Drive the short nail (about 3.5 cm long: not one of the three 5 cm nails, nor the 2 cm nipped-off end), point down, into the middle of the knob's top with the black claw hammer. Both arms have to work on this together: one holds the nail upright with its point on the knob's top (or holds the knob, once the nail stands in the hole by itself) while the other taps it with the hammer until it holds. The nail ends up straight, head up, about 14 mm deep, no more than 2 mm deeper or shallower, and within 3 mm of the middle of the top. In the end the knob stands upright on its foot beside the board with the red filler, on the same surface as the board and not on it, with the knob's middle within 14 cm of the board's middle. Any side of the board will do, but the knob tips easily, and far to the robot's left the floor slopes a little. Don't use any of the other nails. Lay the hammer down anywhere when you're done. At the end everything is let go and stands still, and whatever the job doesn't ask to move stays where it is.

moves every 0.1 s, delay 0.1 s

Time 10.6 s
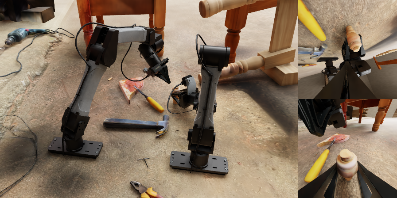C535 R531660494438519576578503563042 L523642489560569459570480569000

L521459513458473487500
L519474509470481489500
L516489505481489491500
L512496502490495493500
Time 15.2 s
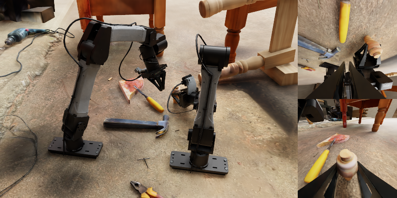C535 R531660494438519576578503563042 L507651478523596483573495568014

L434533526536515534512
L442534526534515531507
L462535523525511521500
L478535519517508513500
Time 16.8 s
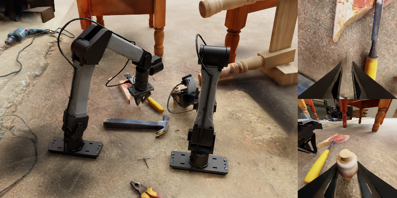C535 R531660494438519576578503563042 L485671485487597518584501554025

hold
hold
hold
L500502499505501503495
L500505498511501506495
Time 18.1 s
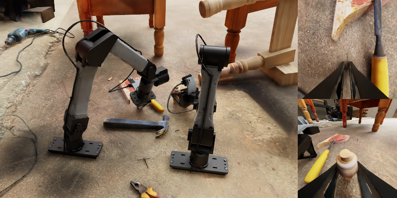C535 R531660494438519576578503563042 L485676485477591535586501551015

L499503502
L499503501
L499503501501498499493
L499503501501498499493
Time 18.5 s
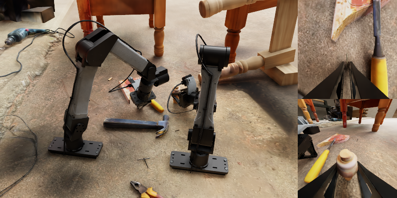C535 R531660494438519576578503563042 L484676485477590536586501551011

L499503500
L500503500
L500503499
L501503499
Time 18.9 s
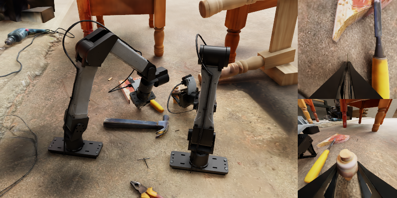C535 R531660494438519576578503563042 L484676485476590537586502551007

L501503499499499499492
L501503499499499499492
L502503499
L502503499
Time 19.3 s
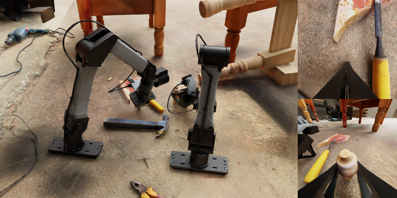C535 R531660494438519576578503563042 L484676485476590537585502552002

L502503499
L502503499
L502503499
L502503499
L502503499
L502503499
L502503499
L502503499
L502503499
L502503499
L502503499
L502503499
L502503499
L502503499
L502494499
L502486499
L511473497495499495499
L521460495492497490499
L539451492483493481499
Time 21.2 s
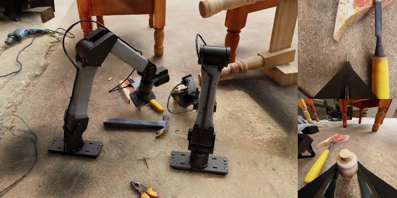C535 R531660494438519576578503563042 L487673484478592534585501553001

L549449486475491474499
L553451481468489470499
L552458476463489470499
L547464477459489470499
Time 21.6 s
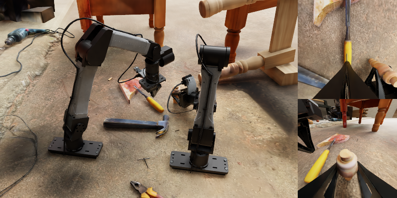C535 R531660494438519576578503563042 L506658484507599513577486562001

L544463481459489469499
L538458492459489468499
L535453500460489466499
L531450509460490464499
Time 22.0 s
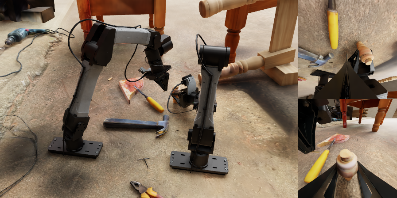C535 R531660494438519576578503563042 L519649485538591482565488575001

L526448514460490464499
L524451515461491463499
L522453514462491464499
L519470504472495473499
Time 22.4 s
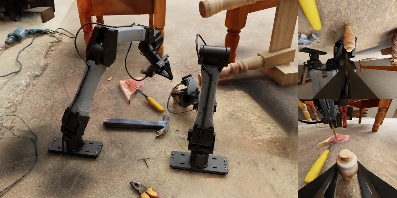C535 R531660494438519576578503563042 L525640493567563461551498586001

L518483500483498481499
L514491497492500487499
L510497496495500491499
L507498496496500494499
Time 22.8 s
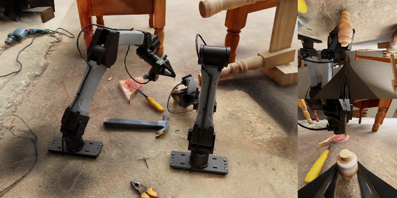C535 R531660494438519576578503563042 L528640494576549457548502588001

L507494497497501495499
L506489497498501495499
L505489495498501495499
L505489495497502496499
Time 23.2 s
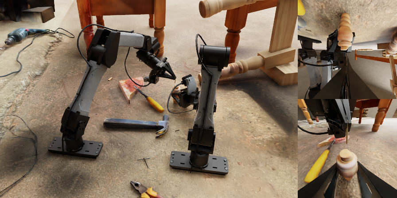C535 R531660494438519576578503563042 L529642495576549458548502588001

L504488494497502496499
L505486495498502496499
L505486495498502496499
L504487496498501496499
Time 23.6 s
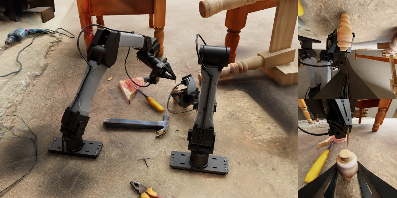C535 R531660494438519576578503563042 L529641494577547457548502588001

L502490497499501497499
L500494498
L500496499
L500497500
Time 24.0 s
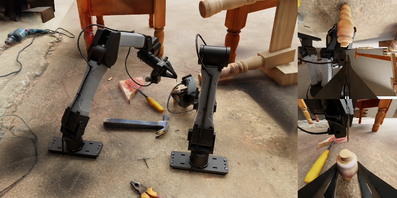C535 R531660494438519576578503563042 L530640493578545455549502587001

L500497501
L500497501
L500497501
hold
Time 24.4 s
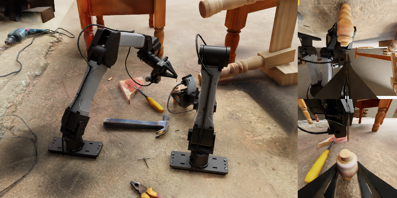C535 R531660494438519576578503563042 L530639493578545455549502587001

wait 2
L499501499
L499503498
L499506497
L499509496
L499508496
L500505497
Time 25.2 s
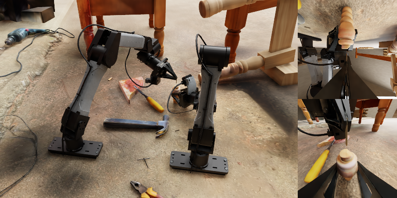C535 R531660494438519576578503563042 L530642493577545455549503587001

L500503498
L499503498
L499503498
L499502498
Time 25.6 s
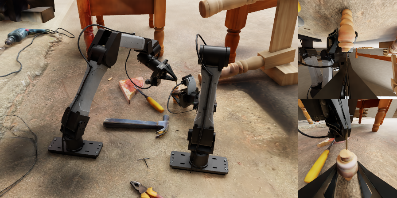C535 R531660494438519576578503563042 L530643493577545455549503587001

L499502498
L499503498
L498503498
L499502498
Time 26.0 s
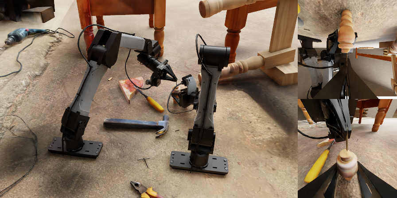C535 R531660494438519576578503563042 L530643493578545455549502587001

L499502498
L498502498
L498502497
L499501498
hold
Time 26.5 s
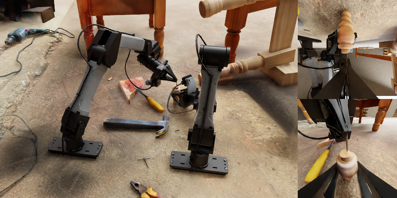C535 R531660494438519576578503563042 L530644493578544456549501587001

hold
hold
L499501498
L499501498
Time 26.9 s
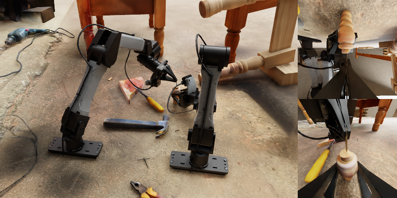C535 R531660494438519576578503563042 L530644492578544456549501587001

L500501497
L500501498
L501501498
L501501499
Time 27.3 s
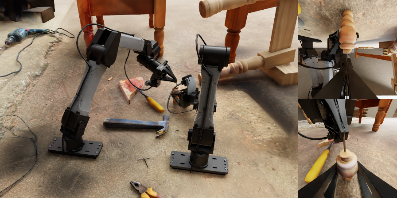C535 R531660494438519576578503563042 L529644492578544456549501587001

L500501499
hold
L500502499
L500502499
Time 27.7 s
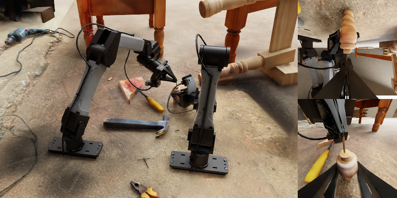C535 R531660494438519576578503563042 L530644491578544456549501587001

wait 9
L500501500
L501501502
L501501502
L501502503
L501502503
L501502503
L501503503
L501503503
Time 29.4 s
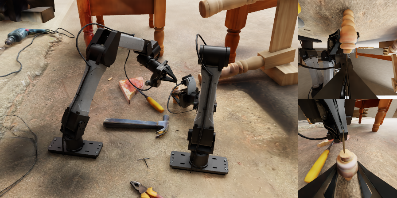C535 R531660494438519576578503563042 L530644491578545456549501587001

L501503503
L501504503
L501504503
L500504503
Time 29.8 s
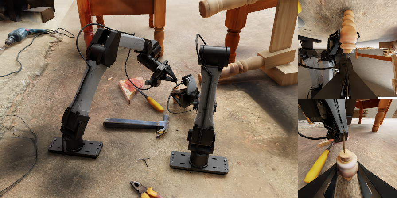C535 R531660495438519576578502563042 L530643491577545456549501587001

L500504502
L500504502
L499503502
L499503502
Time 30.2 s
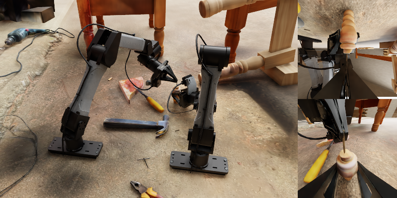C535 R531660494438520576578503562042 L530644492577545455549502587001

L499502501
L500502500
L500502500
L499502500
L499502500
L499502499
L500502499
L499502499
L499502500
L499502500
L500502500
L500501501
L500501502
L501501502
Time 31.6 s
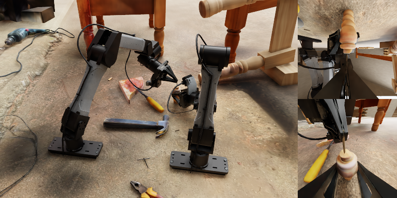C535 R531660494438520576578503562042 L530644492578544455549502587001

L502501503
L502501504
L501501505
L501501505
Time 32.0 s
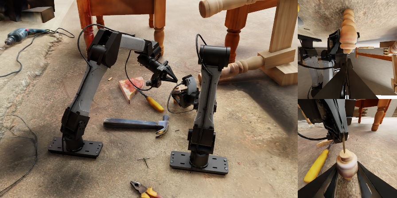C535 R531660494438520576578503562042 L530644492578543454549503587001

L501501504
L502501504
L501501504
L501501504
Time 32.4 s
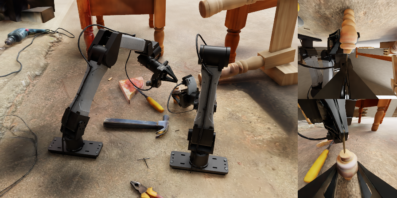C535 R531660494438520576578504562042 L530644492578543454549504587001

L501501504
L501501503
L501501503
L501501503
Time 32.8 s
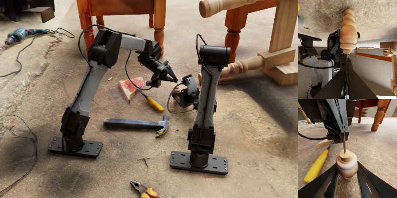C535 R531660495438519576578503562042 L530644492578543454549503587001

L500501503
L501501503
L501501502
L501501502
L500501502
L500501502
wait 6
L499501501
L499502502
L499502502
L499502501
L499502501
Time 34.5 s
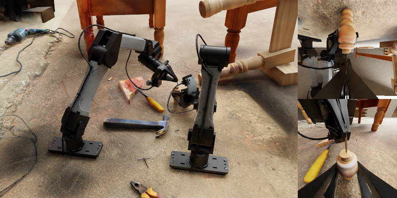C535 R531660495438519576578503562042 L531644492578544455550502587001

L499502501
L499502501
L499502501
L499502501
L499502501
L499502501
L499502501
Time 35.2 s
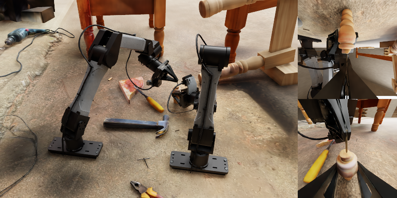C535 R531660495438519576578503562042 L531644492577544455550502587001

L499502501
L499502500
L499502500
L499502501
L499502500
L499502500
L498502500
L498502501
L497502501
L497502501
L497502501
L497502501
L497502501
L497502501
L497502501
L497502501
L497502501
L497502501
L497502501
L497502501
L497502501
L497502501
L497502501
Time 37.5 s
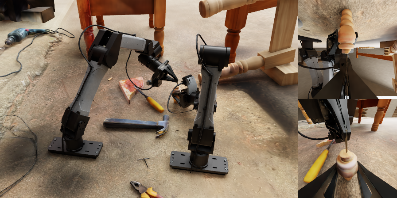C535 R531660494438520576578503562042 L531644492577544455550501586001

L497502501
L497502501
L497502500
L497502499
L497502499
L497502498
L496502498
L496503498
L496502498
L496503498
L496503498
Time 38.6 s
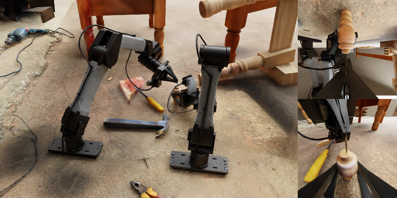C535 R531661494438520576578504562042 L531644492578543454550501586001

L497503498
L497502498
R500498500 L497503498
L497502498
L497502498
L497502498
L497502498
L497503498
L497502498
L497503498
L497503498
